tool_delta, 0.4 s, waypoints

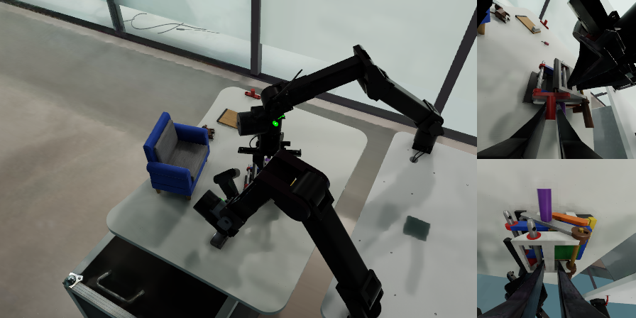R 81 934 773, 0 98 -21, 100 -2 -9, 21. L 35 957 729, 38 39 84, 80 -60 -9, 15. Camera 1024, 0 75 66, 100 0 0

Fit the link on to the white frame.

R508500500500503501499 L500500500500500500485
